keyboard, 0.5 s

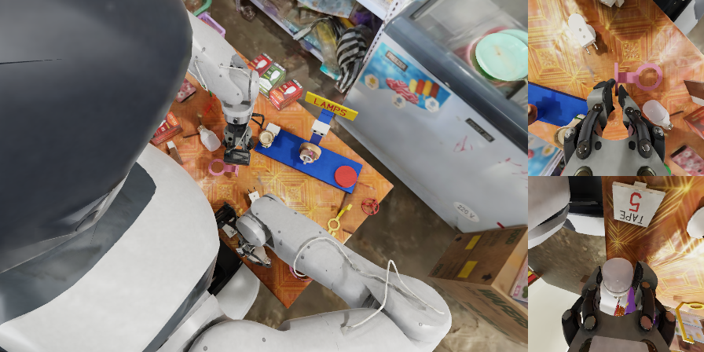R -39 861 35, -17 97 -19, 63 26 73, 56. L -76 827 294, -5 87 -50, -100 0 9, 5. Camera 925, 1 96 28, 100 -1 0

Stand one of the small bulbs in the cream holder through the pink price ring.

R> d8 r19 w27 i7 e3 j4 x7 L> d9 r31 w21 q17 x5
